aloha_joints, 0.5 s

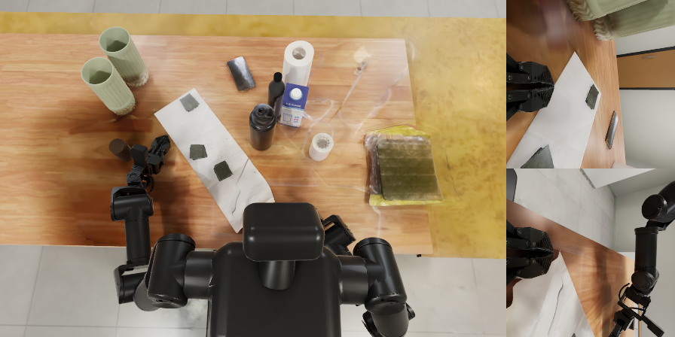R joints 24 -21 25 -119 16 3 65, 152 77 10, -11 91 -40, 99 13 0, 0. L joints 12 26 18 -97 17 19 -28, 507 406 10, 88 -22 -41, -25 -97 -2, 0. Camera 6 41 1210, 30 1 -95, 2 -100 -1
[0.201, 0.452, 0.310, -1.692, 0.290, 0.334, -0.494, 0.00, 0.419, -0.369, 0.439, -2.079, 0.286, 0.057, 1.134, 0.00]

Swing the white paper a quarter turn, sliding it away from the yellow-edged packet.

[0.173, 0.453, 0.291, -1.667, 0.283, 0.350, -0.491, 0.00, 0.394, -0.378, 0.473, -2.070, 0.284, 0.086, 1.110, 0.00]
